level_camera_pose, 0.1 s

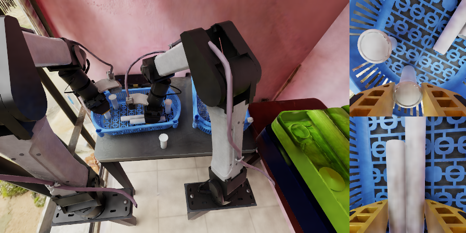R -81 515 382, -32 94 -13, -15 8 98, 40. L -246 468 390, 18 98 14, 61 0 -79, 29. Camera 494, 4 80 60, 100 -5 0
R480629346468594487485508598040 L438617348518598514561500421029

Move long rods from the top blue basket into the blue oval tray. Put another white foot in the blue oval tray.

R479629345467593486483509598030 L438617347518598513561500421018
